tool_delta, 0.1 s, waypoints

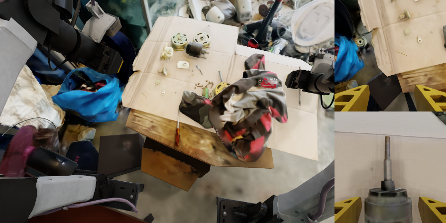R 449 589 341, 12 84 53, 97 2 -26, 57. L -190 370 305, 20 91 36, 86 1 -52, 45. Camera 618, -7 92 38, 100 8 0

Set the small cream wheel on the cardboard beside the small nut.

R550509445496508500501 L521513531491502520499
